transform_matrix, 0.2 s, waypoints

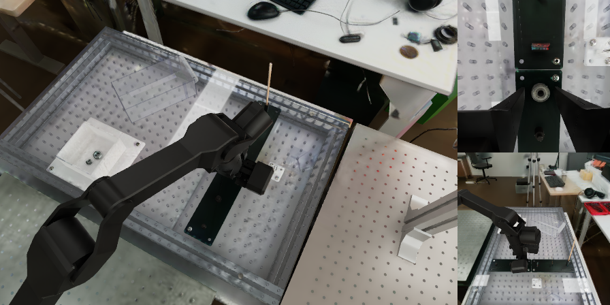R 539 -40 23, 21 5 -98, 23 -97 0, 39. Camera 320 -219 685, 34 29 -89, 64 -77 0
matrix: 0.950 0.228 0.212 0.539 0.222 -0.974 0.051 -0.040 0.218 -0.002 -0.976 0.023; gripper: 0.039

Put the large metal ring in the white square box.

matrix: 0.952 0.219 0.212 0.540 0.213 -0.976 0.050 -0.039 0.218 -0.002 -0.976 0.019; gripper: 0.032
